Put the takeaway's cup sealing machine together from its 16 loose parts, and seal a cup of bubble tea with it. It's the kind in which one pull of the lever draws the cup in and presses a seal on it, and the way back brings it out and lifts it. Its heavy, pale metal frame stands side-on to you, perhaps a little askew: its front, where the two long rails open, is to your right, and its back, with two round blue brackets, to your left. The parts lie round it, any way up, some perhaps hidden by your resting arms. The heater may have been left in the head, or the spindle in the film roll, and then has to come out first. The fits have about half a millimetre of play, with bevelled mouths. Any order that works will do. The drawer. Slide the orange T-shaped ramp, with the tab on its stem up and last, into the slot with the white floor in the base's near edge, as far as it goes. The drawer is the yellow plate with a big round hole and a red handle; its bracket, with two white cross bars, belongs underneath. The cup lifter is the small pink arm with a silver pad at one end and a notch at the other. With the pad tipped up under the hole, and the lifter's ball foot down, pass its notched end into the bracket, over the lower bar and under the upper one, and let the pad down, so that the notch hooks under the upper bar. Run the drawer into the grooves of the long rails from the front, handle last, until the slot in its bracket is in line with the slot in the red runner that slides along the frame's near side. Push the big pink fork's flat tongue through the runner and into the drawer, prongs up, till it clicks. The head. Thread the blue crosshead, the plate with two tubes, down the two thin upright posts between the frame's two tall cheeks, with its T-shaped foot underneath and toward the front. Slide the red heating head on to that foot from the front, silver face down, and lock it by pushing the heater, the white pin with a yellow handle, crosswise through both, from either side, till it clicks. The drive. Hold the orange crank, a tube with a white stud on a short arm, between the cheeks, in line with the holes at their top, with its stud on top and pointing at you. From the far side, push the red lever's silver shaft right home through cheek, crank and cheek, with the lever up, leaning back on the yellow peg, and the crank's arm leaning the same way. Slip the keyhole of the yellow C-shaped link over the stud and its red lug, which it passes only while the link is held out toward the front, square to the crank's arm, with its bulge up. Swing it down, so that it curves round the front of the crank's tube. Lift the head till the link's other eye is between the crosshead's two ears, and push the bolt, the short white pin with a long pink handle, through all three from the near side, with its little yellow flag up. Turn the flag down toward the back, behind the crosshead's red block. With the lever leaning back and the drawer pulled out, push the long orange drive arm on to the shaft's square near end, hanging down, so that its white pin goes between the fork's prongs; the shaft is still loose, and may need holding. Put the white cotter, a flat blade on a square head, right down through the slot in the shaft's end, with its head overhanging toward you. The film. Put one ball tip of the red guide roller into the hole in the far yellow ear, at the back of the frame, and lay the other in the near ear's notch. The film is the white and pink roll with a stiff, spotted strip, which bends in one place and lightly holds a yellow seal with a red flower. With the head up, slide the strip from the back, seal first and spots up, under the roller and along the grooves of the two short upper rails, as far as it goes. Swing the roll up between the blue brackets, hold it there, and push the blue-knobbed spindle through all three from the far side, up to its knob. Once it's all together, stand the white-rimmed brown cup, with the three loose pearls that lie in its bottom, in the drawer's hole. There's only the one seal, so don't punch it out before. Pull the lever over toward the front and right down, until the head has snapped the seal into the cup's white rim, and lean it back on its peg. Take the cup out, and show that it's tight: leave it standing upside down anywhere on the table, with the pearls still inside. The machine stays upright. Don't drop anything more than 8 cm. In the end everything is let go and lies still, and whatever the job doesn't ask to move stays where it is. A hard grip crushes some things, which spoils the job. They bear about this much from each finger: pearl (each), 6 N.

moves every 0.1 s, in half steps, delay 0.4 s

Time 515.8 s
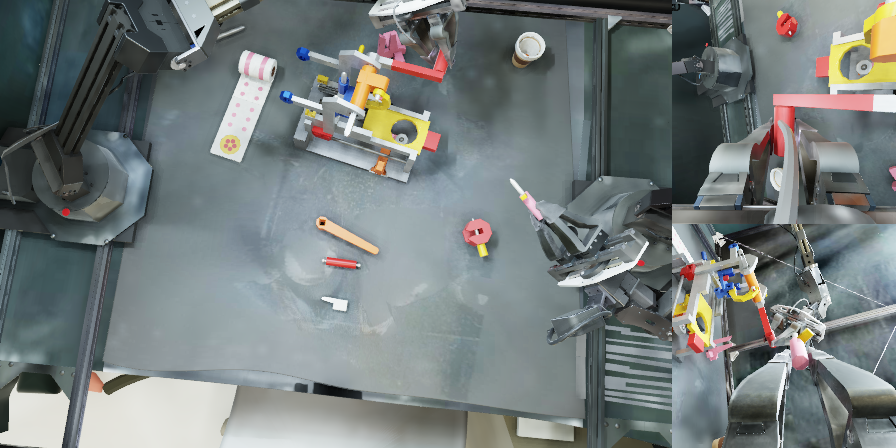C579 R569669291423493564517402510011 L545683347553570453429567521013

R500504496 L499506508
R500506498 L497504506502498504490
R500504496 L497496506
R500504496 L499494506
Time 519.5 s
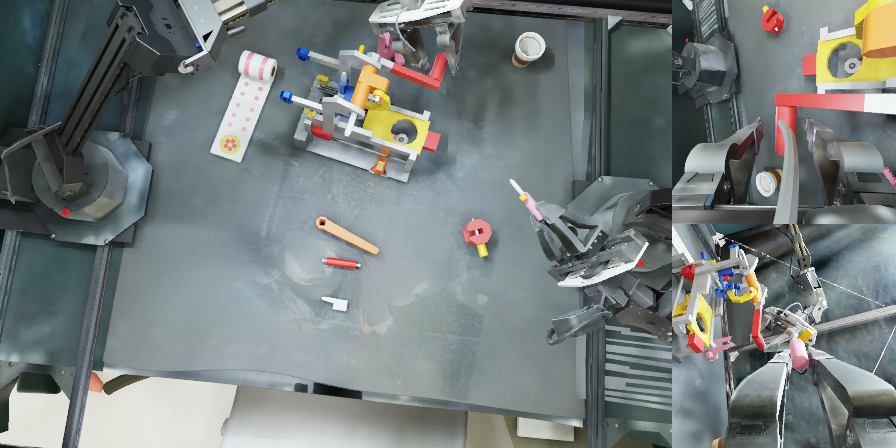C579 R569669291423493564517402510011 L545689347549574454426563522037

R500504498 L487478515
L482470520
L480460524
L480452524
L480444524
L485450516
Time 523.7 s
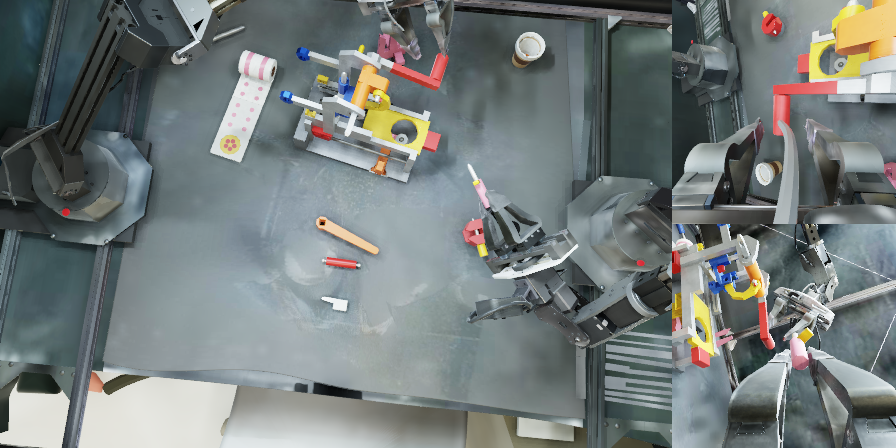C579 R553677297442488580527404505011 L540683352548574453425563522037

R447514529496526517490 L500490502
R447514531496528517490 L498490502
R441516534496530517490 L498490502
R447512531496528517490 L498492502
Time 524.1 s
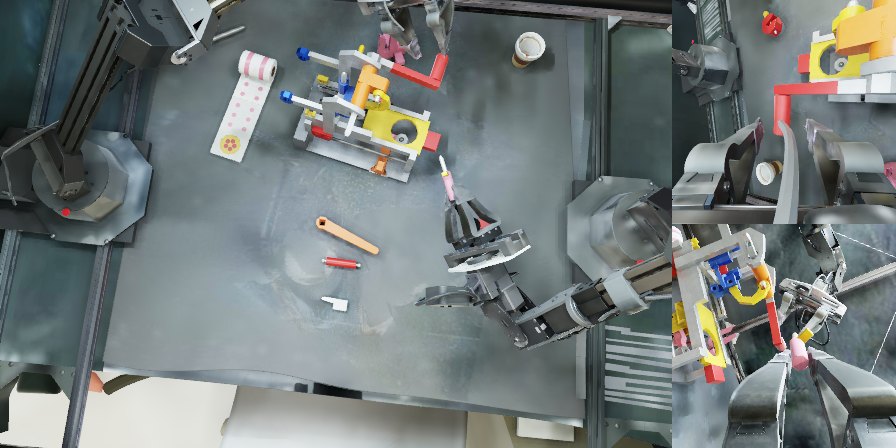C579 R542683301456487589533406502011 L540683352548574453426563522037

R447512535496530517490 L498492502
R439514536494532517490 L498492502
R449510533495528515490 L500492502
R447508533496528517490 L498490502
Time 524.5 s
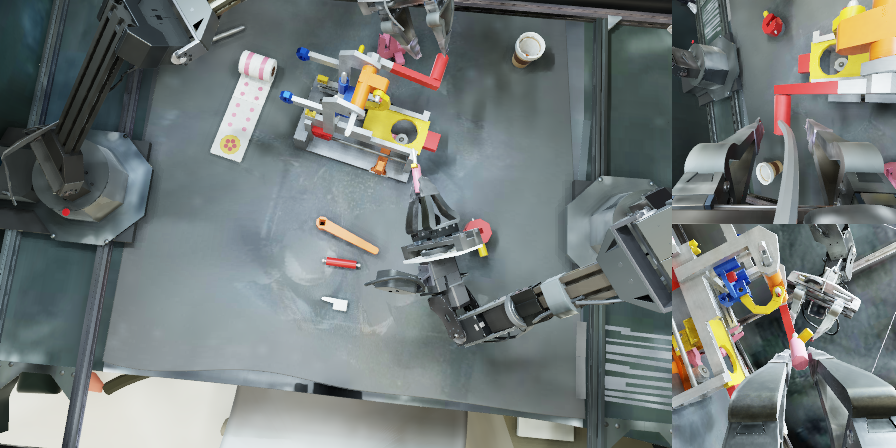C579 R532687305472486595540408498011 L540683352548574453426563522037

R445508532496528517490 L498492502
R449506533496528517490 L500490502
R457500530495524515490 L500492502
R464496526497520514490 L500492502
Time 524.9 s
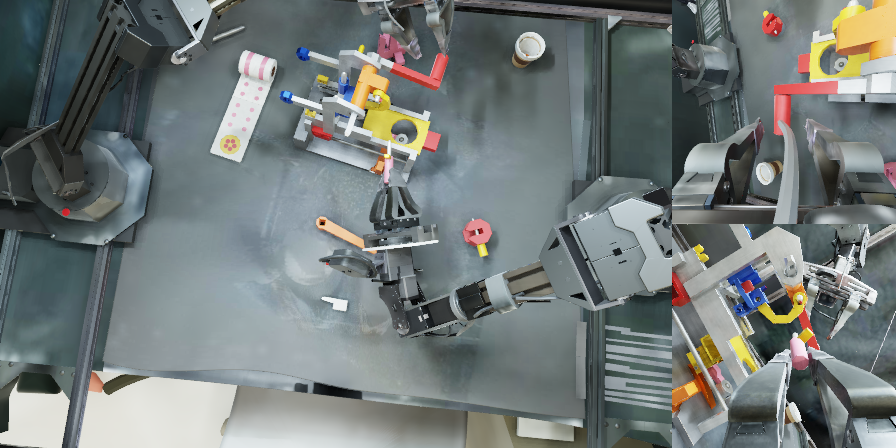C579 R522692309488486598545411493011 L540683352548574453426563522037

R470490523497516512490 L498492502
R476488521497512512490 L498488502
R480484516499510512490 L498492502
R483484514499510510490 L498490502
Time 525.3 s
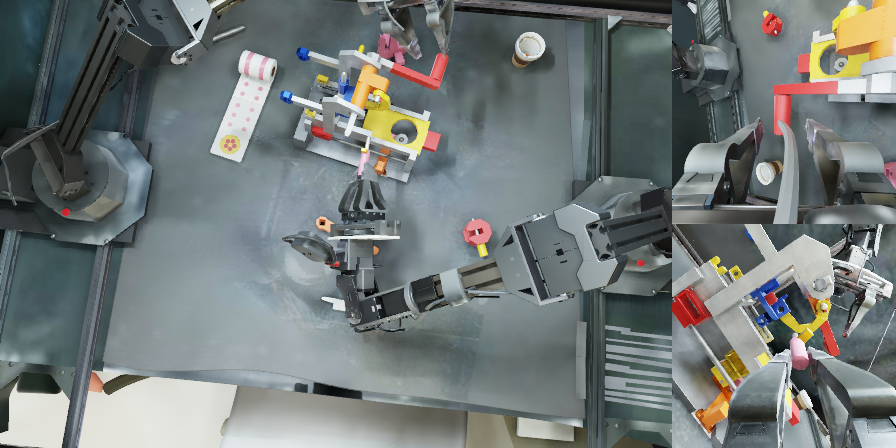C579 R514697313502488599548413489011 L540683352548574453426563522037

R485482514499508510490 L498490502
R485478516499508510490 L498490502
R486480518499508510490 L498492502
R485478516499508510490 L500492502
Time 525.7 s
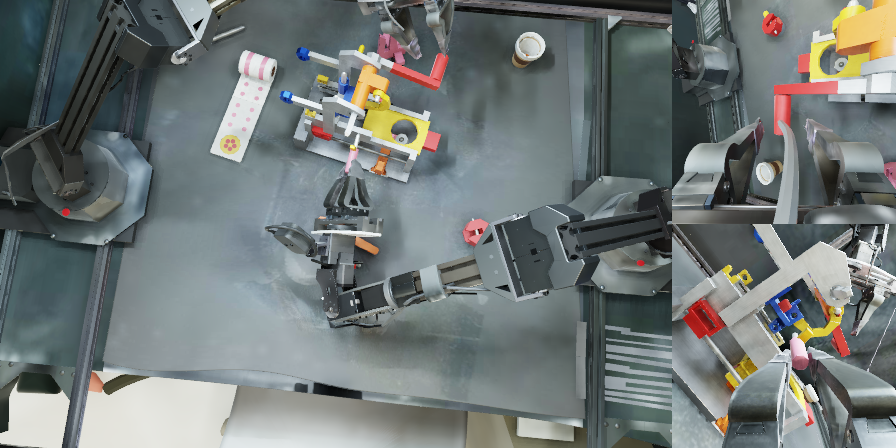C579 R510699314507488599549414486011 L540683352548574453426563522037

R491476515499506510490 L500490502
R495474513499504508490 L498492502
R497472510499504508490 L498492502
R497472510499504508490 L498494502
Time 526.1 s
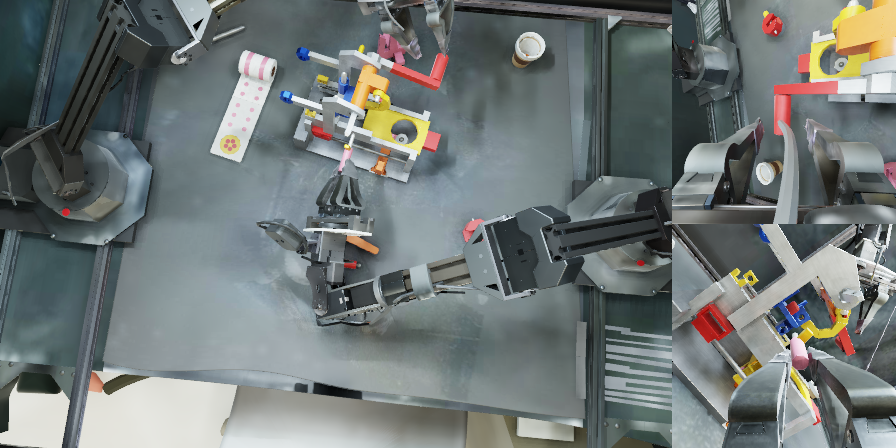C579 R508700315510489599550414485011 L540683352548574453426563522037

R499472510499502508490 L500496500
R499474510499502508490 L500494500
R499472510499502508490 L498496502
R499474510499502508490 L500496500
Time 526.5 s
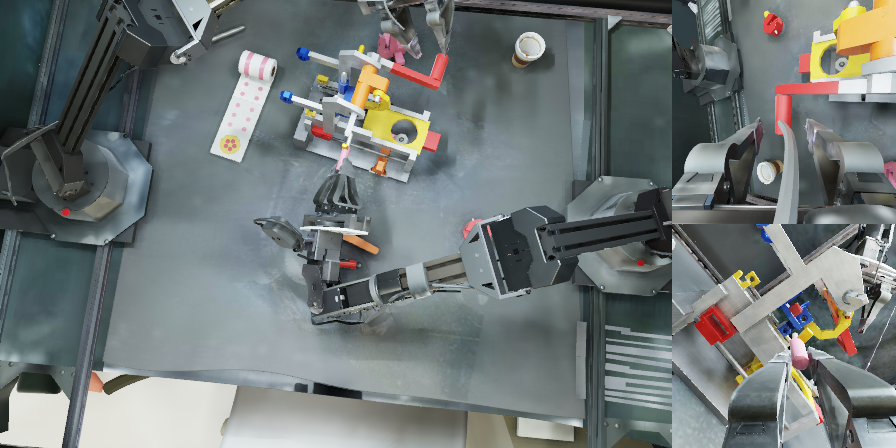C579 R507700315511489599550415485011 L540682352549574453426563522037

R499472510499502508490 L500496500
R499472510499502508490 L500496500
R499474510499502508490 L500494500
R499474510499502508490 L498496502
R499472510499502508490 L498494502
R499472510499502508490 L500494500
R499472510499502508490
R499472510499502506490
R499474510499502506490
R499474510501502506490
R499472508499502508490
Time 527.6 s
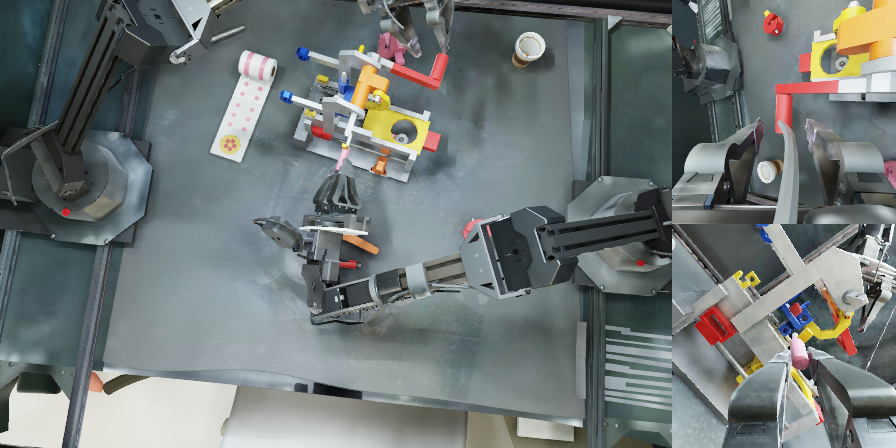C579 R507700316511489599550415485011 L540682352549574453426563522037

R499474508499502506490
R499474508499502506490
R499474506499502506490
R499474506499502506490
R499474506499502506490
R499472506501502508490
R501470508501502508490
R501468512501504506490
R501468512501504506490
R501468510501502506490
R499470508501502508490
R499470506499502508490
R499470506499502508490
R499472506499502508490
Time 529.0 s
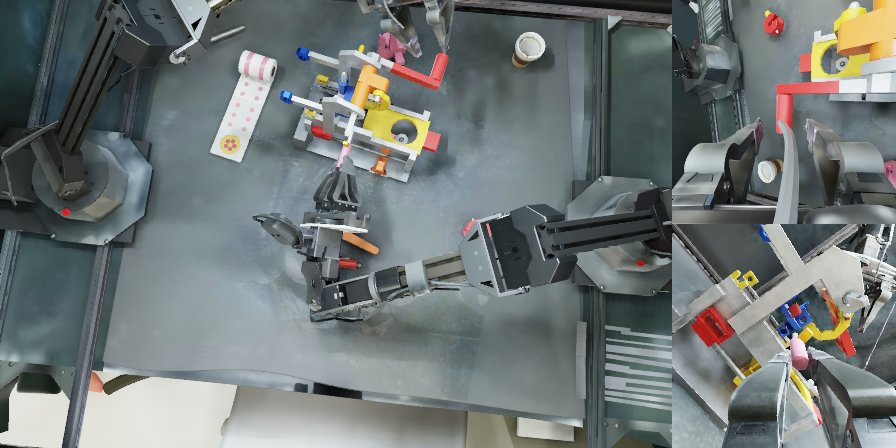C579 R508700317512489599549414484011 L540682352549573453426563522037

R499470506499502508490
R499470506499502508490
R499470506499502508490
R498472504499500508490
R499470506499502508490
R499470506499502508490
R499470506499502508490
R499470506499502508490
R499472506499502508490
R499470506499502508490
R499472506499502508490
R499470506499502508490
R499470506499502508490
R499470506499502508490
R499470506499502508490
R499470506499502508490
R499470506499502508490
R498474504501500506490
R498482502
R500490502
R498492500
R500494502
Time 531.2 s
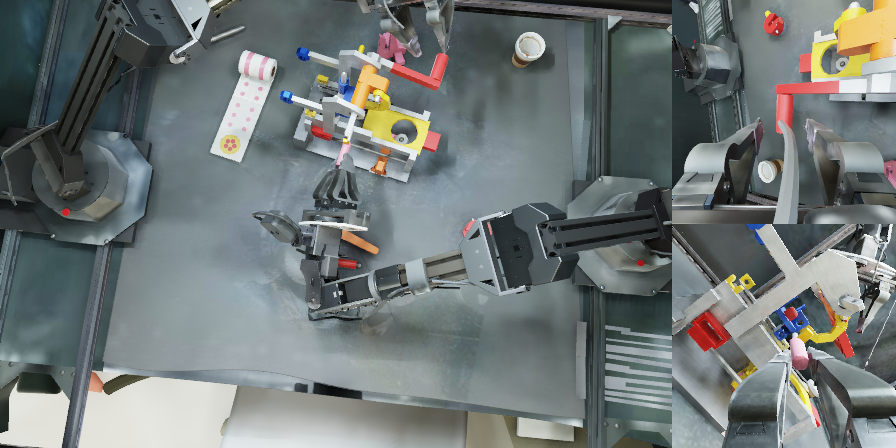C579 R508698317513489599551415484011 L540682352549573453426563522037

R500496500
R500494504
R503492508
R503494512
R503494514
R506496516500500502490
R505494514
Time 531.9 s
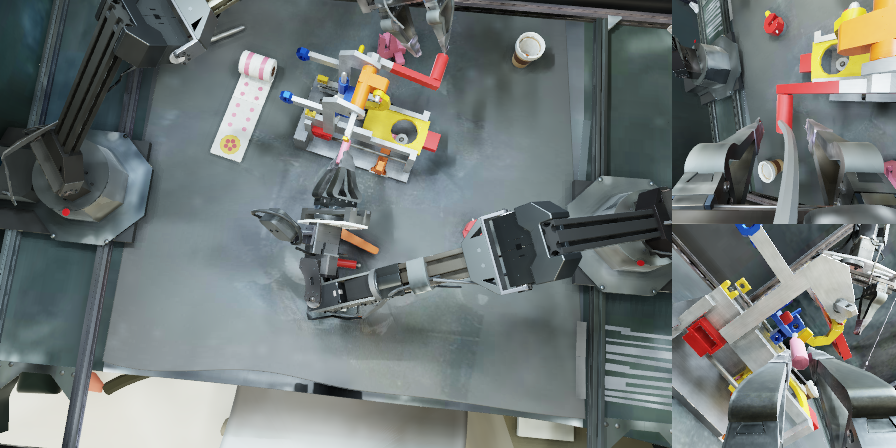C579 R508697318513489599551416484011 L540682352549573453426563522037

R505496512
R505496514
R503496512
R505496514
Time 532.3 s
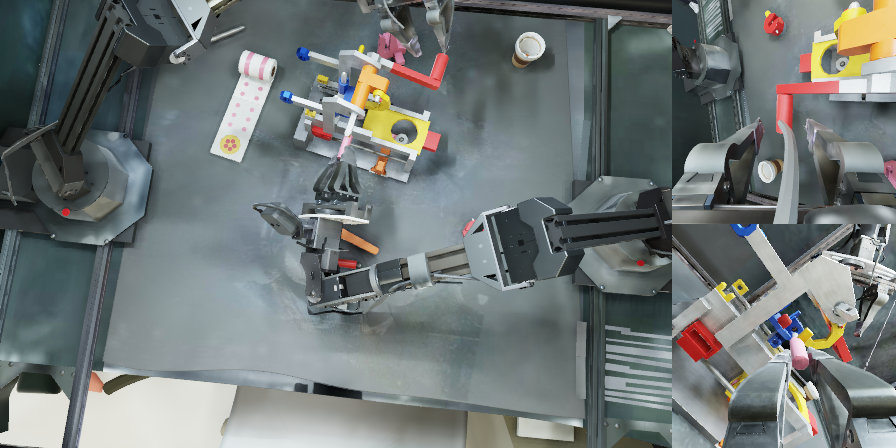C579 R508696320514489598551416484011 L540682352549573453426563522037

R503496510
R503496506
hold
hold
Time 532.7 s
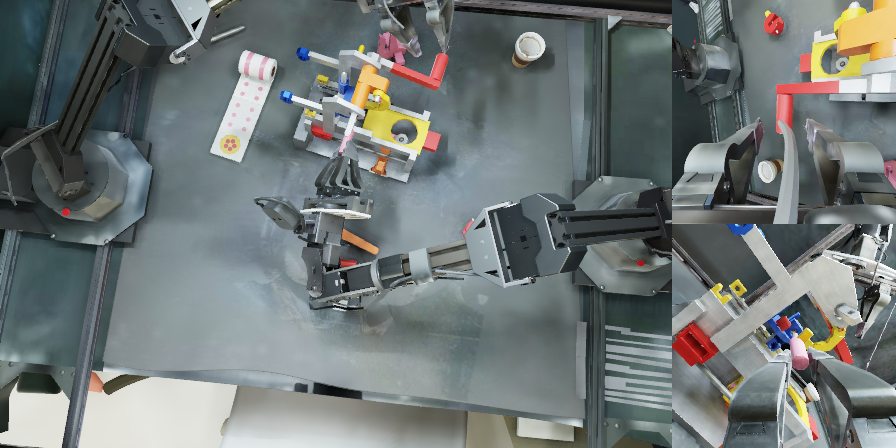C579 R509696322514489598551416484011 L540682352549573453426563522037

hold
hold
hold
hold
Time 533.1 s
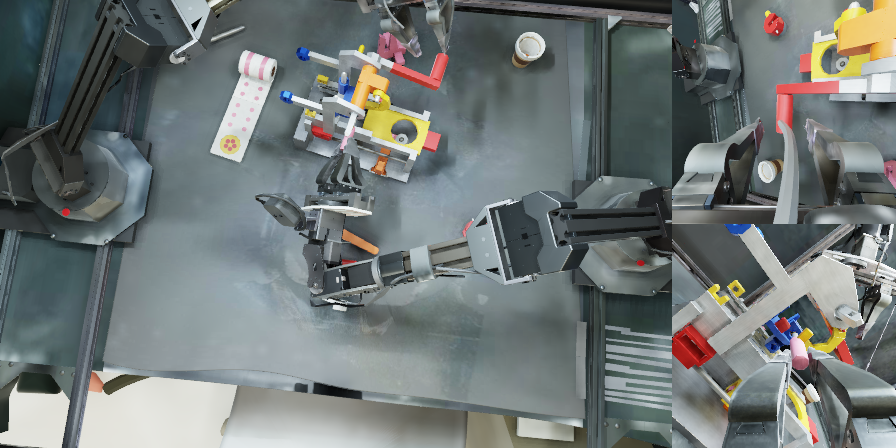C579 R509696322514489598551416484011 L540682352549573453426563522037

hold
hold
R500504498498500502490
R500506498
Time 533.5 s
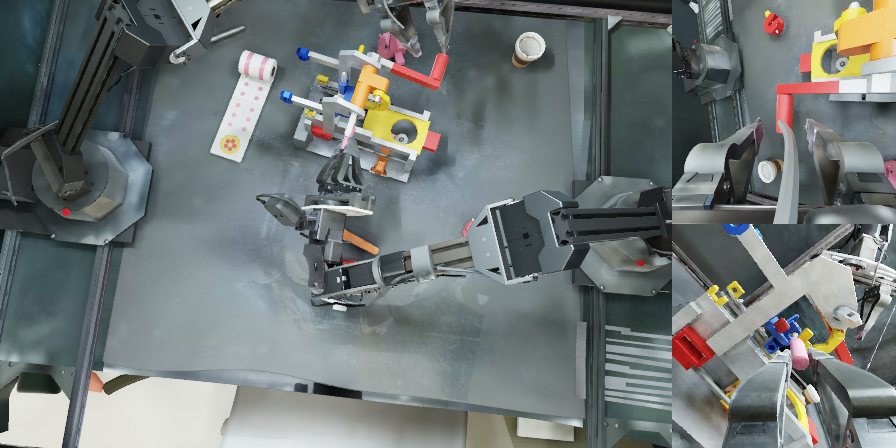C579 R509695322513489599552416484011 L540682352549573453426563522037

R498504496
R498504496
R498504498
hold
R498502498
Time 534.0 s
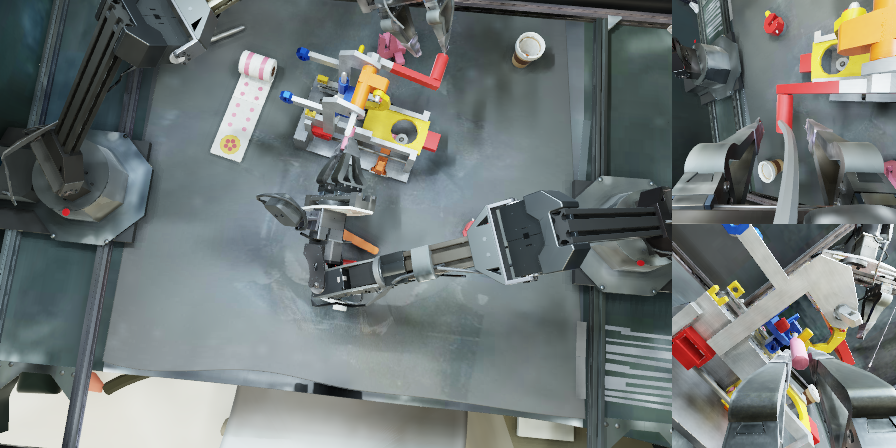C579 R509696322513490599553416484011 L540682352549573453426563522037

hold
R500504496
hold
R498504498
hold
R498504498
R498502498
hold
R500504498
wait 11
R500502504500500500506
R503502508
R503500512
R506502516
R508500519
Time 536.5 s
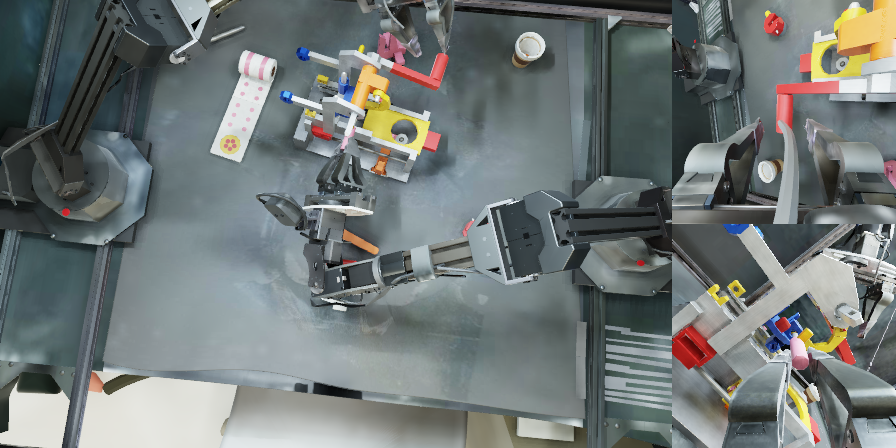C579 R509696322514490599553417484011 L540682352549573453426563522037

R510498521
R510496519
R510494519
R510492523
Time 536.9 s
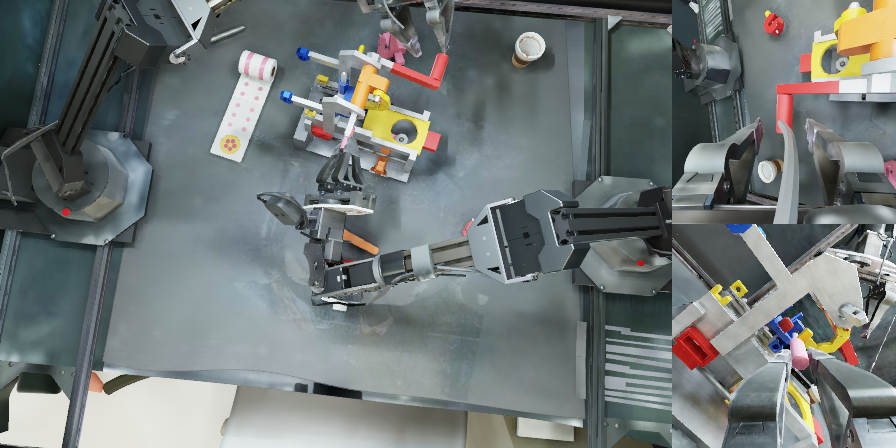C579 R509697323513491599553417485011 L540682352549573453426563522037

R511494525
R513494531
R513494533502506498500
R500500500500500500500
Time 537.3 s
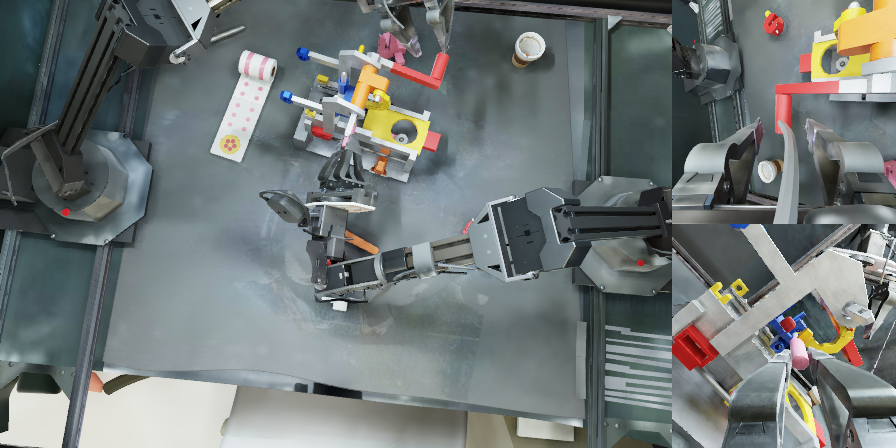C579 R510697324512490599553417485011 L540682352549573453426563522037

R500500500
hold
hold
R500498504
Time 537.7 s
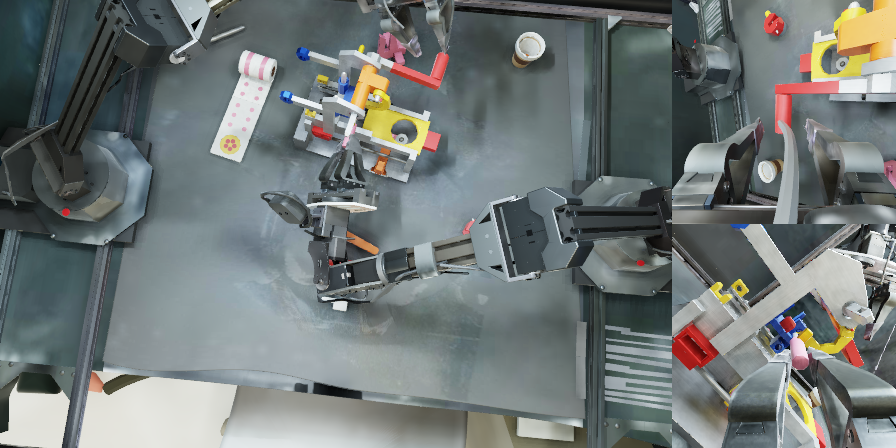C579 R510697324511490599553417486011 L540682352549573453426563522037

R505498508502502502500
R505496514503504506500
R505494514505506506500
R508494517505506508500
R508498521505508508500
R508500515505506506500
R505500514504504502500
R503502510
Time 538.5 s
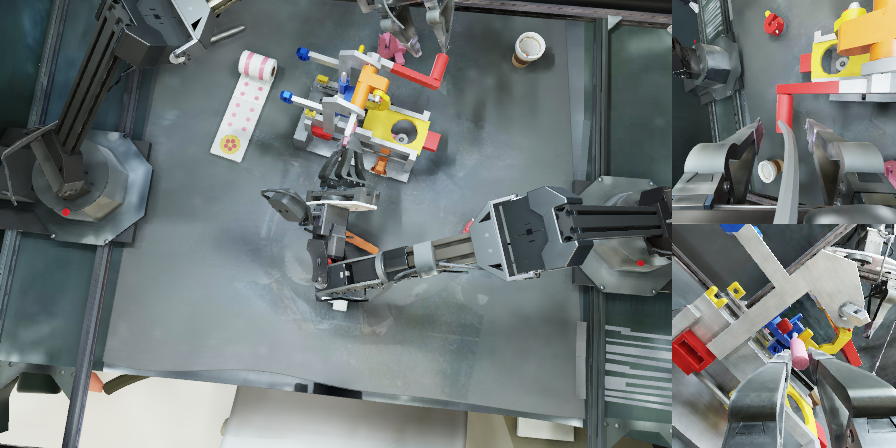C579 R510696325513490599557419484011 L540682352549573453426563522037

R501502510499502490500
R501502510496502482500
R501500508494502479500
R501498508494502477500
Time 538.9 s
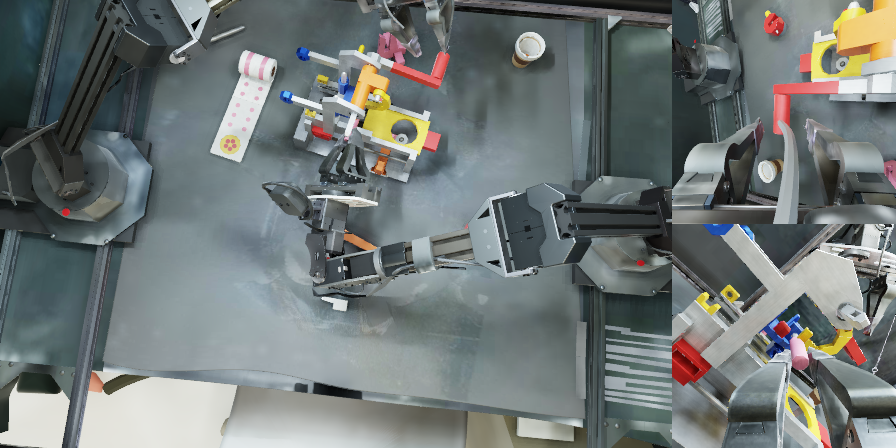C579 R511696326515489598559421482011 L540682352549573453426563522037

R501496508496500484500
R503494508497500492500
R503494506503500506500
R502492504505500514500
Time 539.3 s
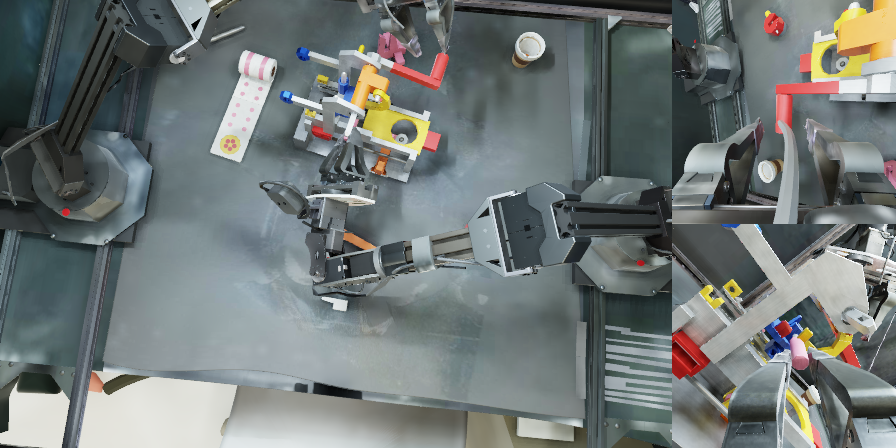C579 R511696326515490598549414484011 L540682352549573453426563522037

R504494504508500521500
R504496504508500521500
R504498504507502513500
R505500506504502504500
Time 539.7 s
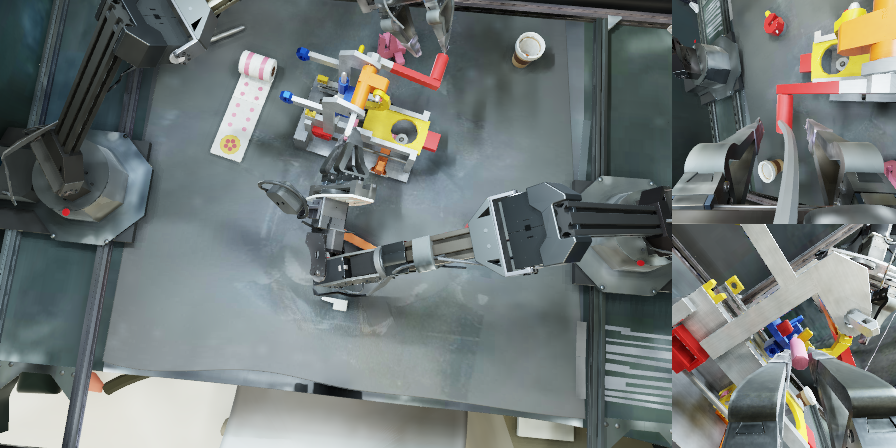C579 R511696327515490598550415484011 L540682352549573453426563522037

R503500506501502492500
R503500506496502484500
R503502506498502484500
R503500506499502492500
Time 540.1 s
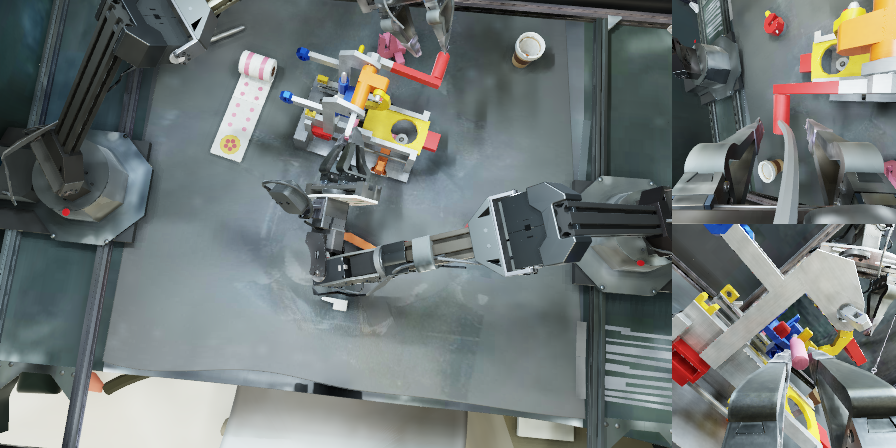C579 R511696327515489598559421482011 L540682352549573453426563522037

R503498506
R503498506
R503498506
R503498506
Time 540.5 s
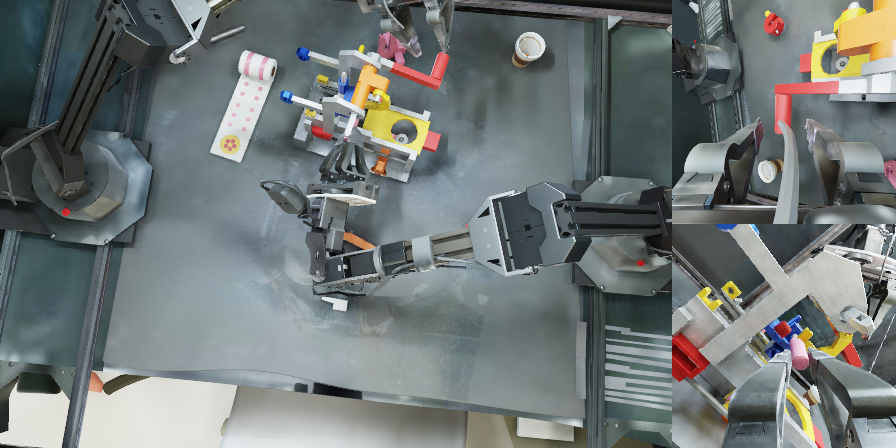C579 R511696327515490598554417483011 L540682352549573453426563522037

R502498504
R503500506
R502500504
R503498506
R502498504
R502498504
R502500504
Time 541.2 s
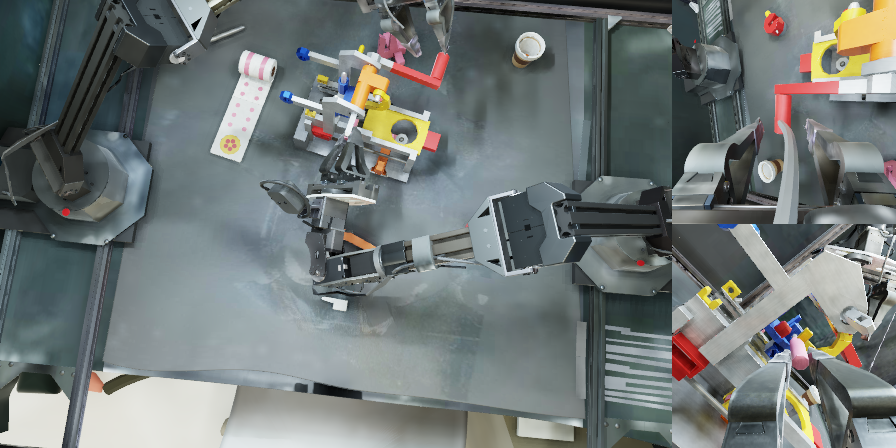C579 R511696327515490598553417483011 L540682352549573453426563522037

R501498506
R502498504
R502498504
R502498504
R502498504
R502498504
R503500508
R505502512500498500500
R505502514
R506500516
R505500514
R507500511
R507500513
R506500516
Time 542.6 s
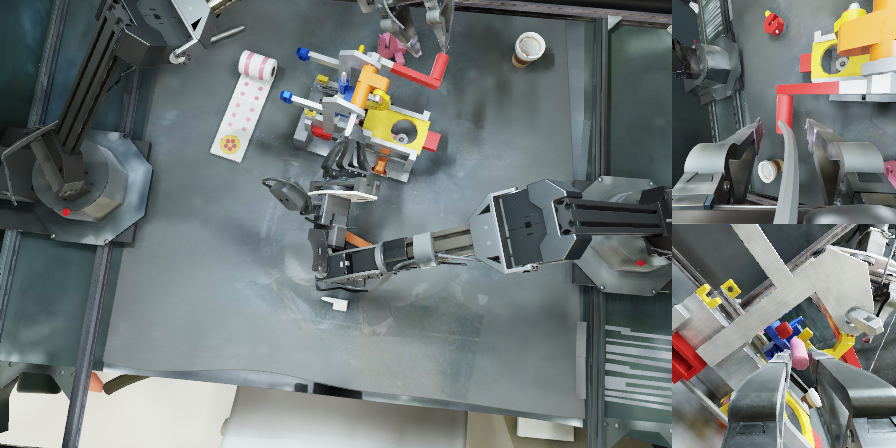C579 R512696329514489598552416483011 L540682352549573453426563522037

R506500516498502500500
R505502514
R505502514
R505502514
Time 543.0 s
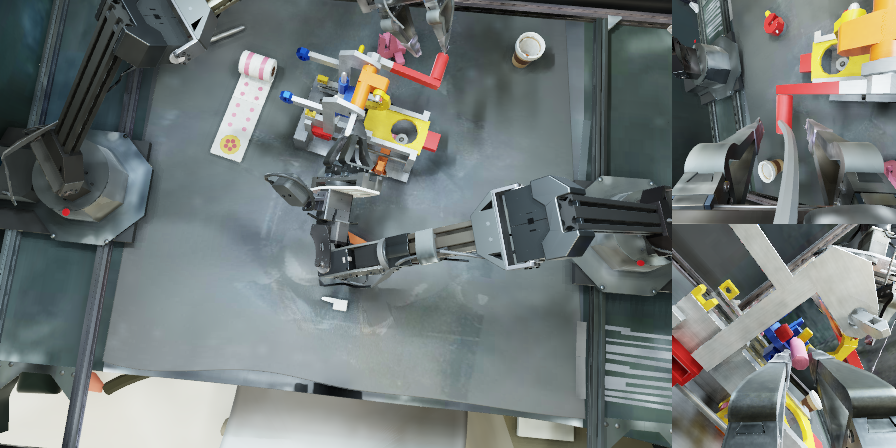C579 R512696330514489598552416483011 L540682352549573453426563522037

R505502514
R505502514
R505500514
R505500514
R505502514
R505502514
R505502514
R505500514
R505500514
R505502514
R505502514
R505500514
R505502514
R505502514
R505500514
R505500514
R505502514
R505500514
R505500512
R500500500500500500500
R500500500
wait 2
R503500506
R505500510498502500500
R507498511
R510498515
R510500515
R508500515
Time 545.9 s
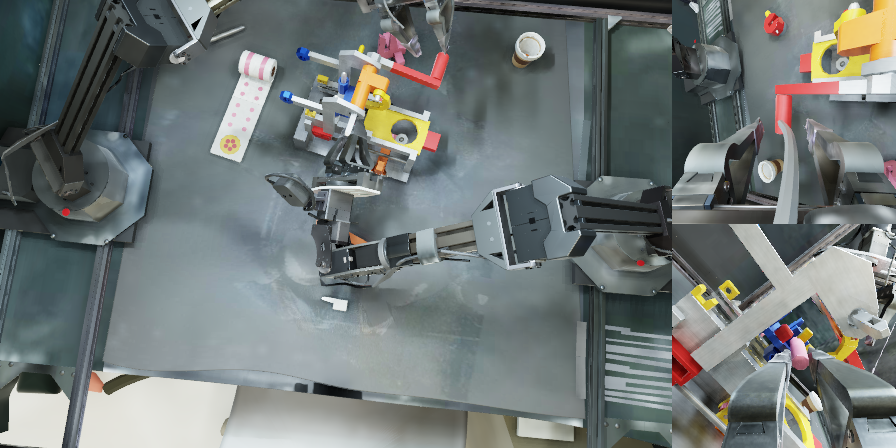C579 R512696330513489599552416484011 L540682352549573453426563522037

R508500515
R508500515
R508500515
R508500515
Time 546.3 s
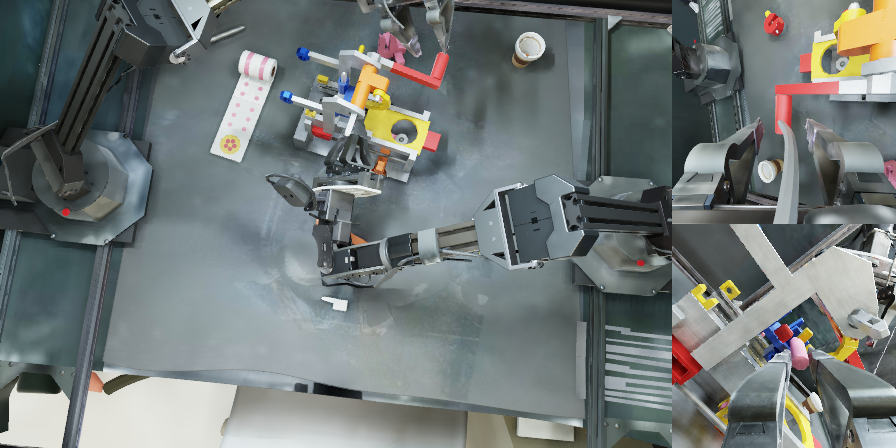C579 R512696330512489599552416484011 L540682352549573453426563522037

R508500515
R508500515
R508500515
R505500510495504486500
R503500506489502473500
R502500504490500477500
R502500504489500475500
R502502502489500469500
R502500502486500463500
R502500502484500461500
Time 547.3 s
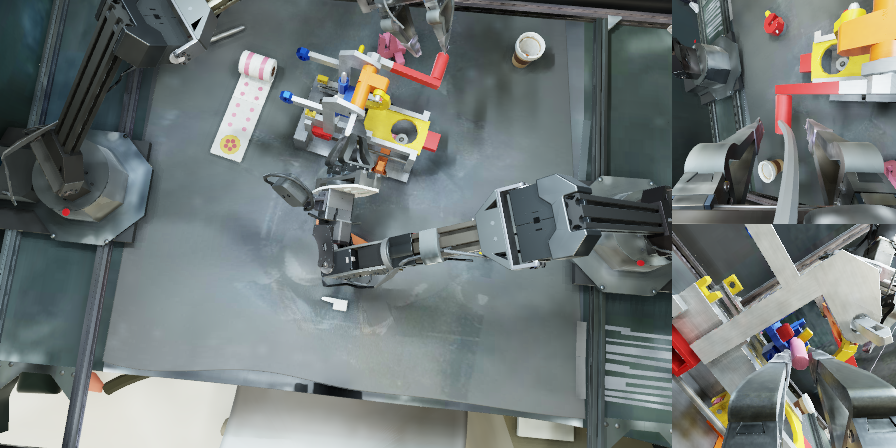C579 R512696330511492599542410488011 L540682352549573453426563522037

R502502502484500459500
R502502502484500459500
R502502502484500461500
R504502502484500461500
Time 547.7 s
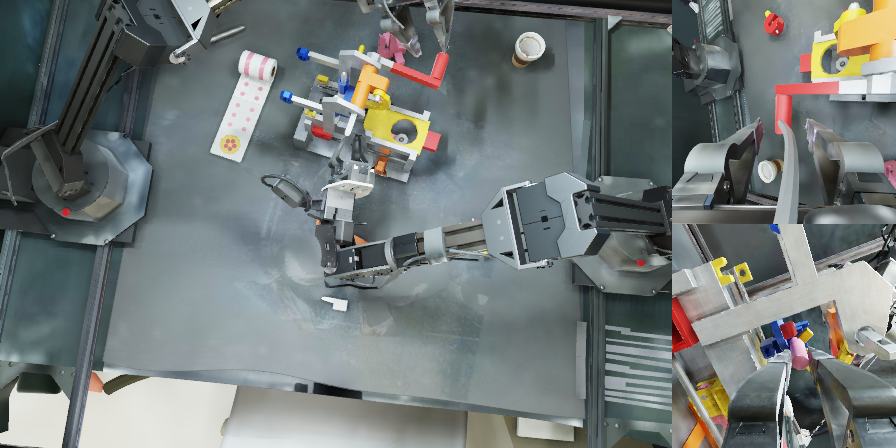C579 R512696330509497600521402495011 L540682352549573453426563522037

R504504502486500459500
R502504502484500461500
R504502502484500461500
R504502502484502459500
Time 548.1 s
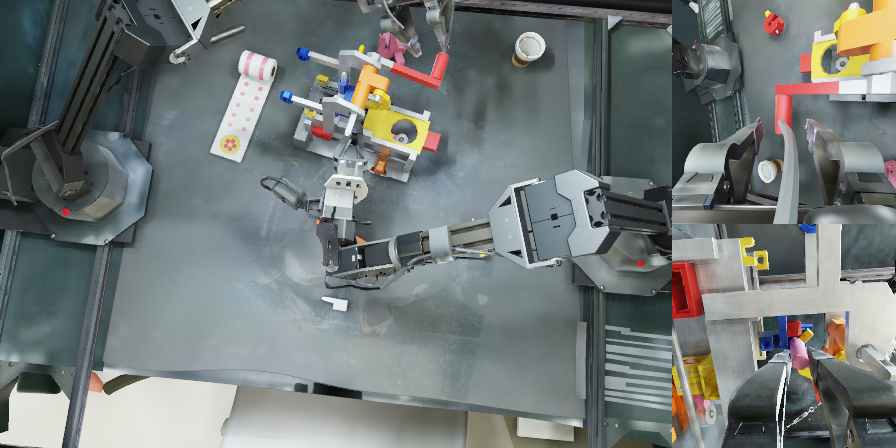C579 R512695330509504600495400504011 L540682352549573453426563522037

R504504502484502459500
R502504502484502461500
R504502502484502463500
R504504502484502461500
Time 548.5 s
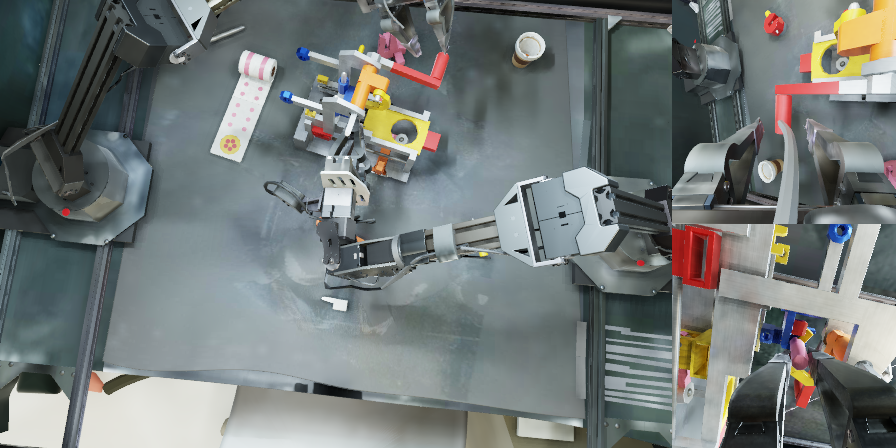C579 R512695330509510599469406512011 L540682352549573453426563522037

R504502502484502461500
R504504502484504461500
R504502502484504461500
R504502500484504459500
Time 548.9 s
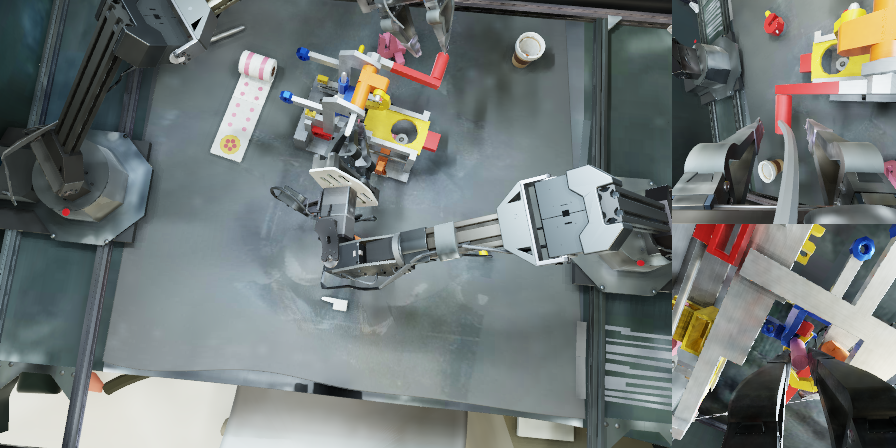C579 R512695330512515598446418519011 L540681352549573453426563522037

R506502499484504459500
R506504499486504459500
R506504499491504475500
R506504501497504488500
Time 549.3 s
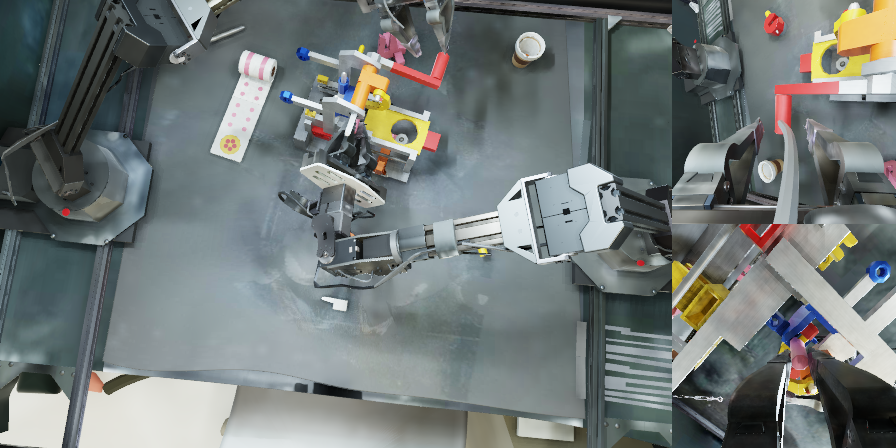C579 R512694330516521597427436526011 L540681352549573453426563522037

R506504499499504494500
R506504501502504496500
R506504499502504496500
R506504499502504496500
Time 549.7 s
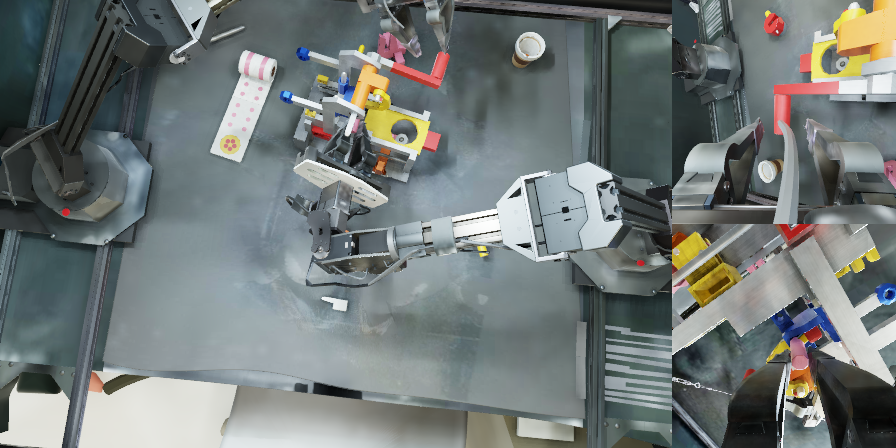C579 R512694330518524595418450529011 L540681352549573453426563522037

R506504499502504496500
R506504499502504496500
R506504499
R504504500
R506504499502504496500
R506504501
R504506500
R506504499
R506504501502504496500
R506504499
R506504499502504496500
R506504501502504496500
R506504499
R504506500
R506504499
R506504499502504496500
R506504499
R506504499
R506504499502504496500
R502502500500502498500
R498502502500500500500
R498502502500500500519
R500500502500500500519
R500502498500500500512
R495502486
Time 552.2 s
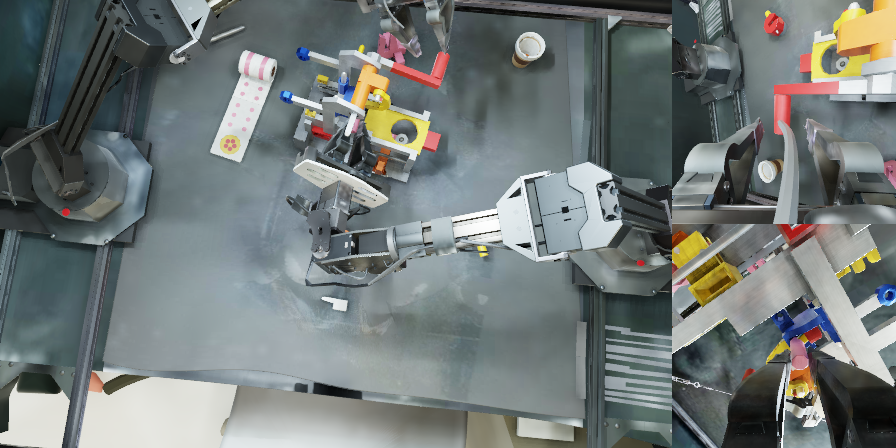C579 R512694330519525595418450529011 L540681352549573453426563522037

R493500487
R495500486
R495502486
R495500486
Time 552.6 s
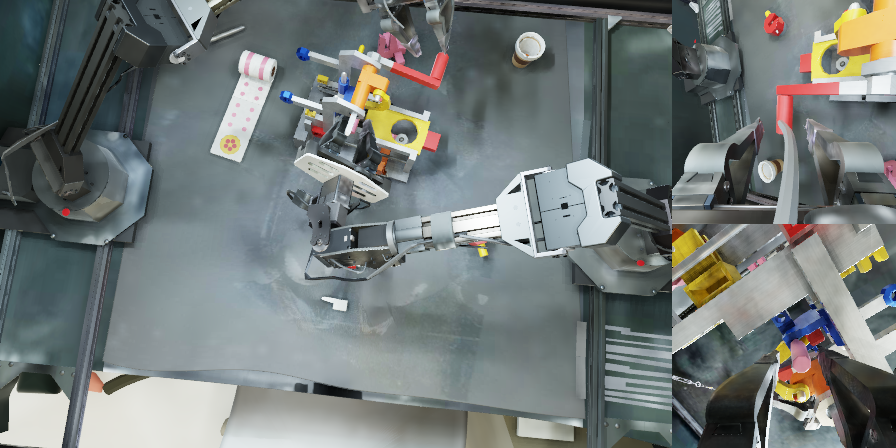C579 R512694332520525595419450530029 L540681352549573453426563522037

R495500486
R495500486
R495500486
R495502486
R495502486
R495500488
R495500488
R495500488
R495500488
R495500488 L502504498502500502500
R495500488 L504508498
R495500488 L506510495
R495500490 L507512491502500504500
R497500492 L509516487
R497500494 L509518489
R498502496 L509522489
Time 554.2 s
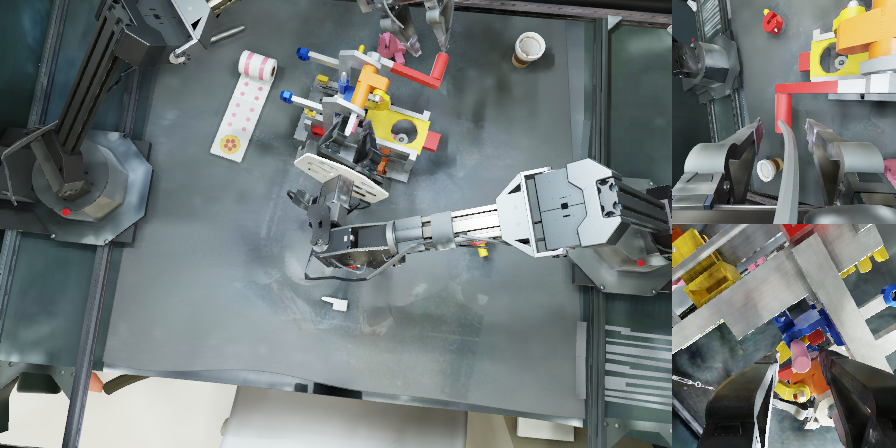C579 R512694332520525595419450530029 L540682353549574454426563522037

L509526491501500506500
L509528491
L509528487501502506500
L511528487
